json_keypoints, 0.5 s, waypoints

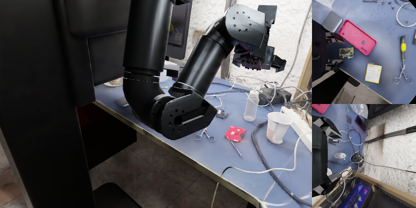R 354 -340 233, 78 18 -59, 25 -97 3, 107. L 156 -14 49, 1 -1 -100, -85 -52 0, 56. Camera -393 -602 516, 62 60 -51, 70 -72 0
{"right": {"points": [259.7, -362.6, 304.4, 337.9, -279.3, 231.2, 369.9, -401.7, 235.6]}, "left": {"points": [154.6, -12.9, 168.5, 123.3, -33.7, 48.4, 188.2, 6.0, 48.7]}}

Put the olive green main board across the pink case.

{"left": {"points": [148.7, -15.1, 131.1, 117.8, -37.2, 11.0, 180.4, 6.6, 11.2]}}
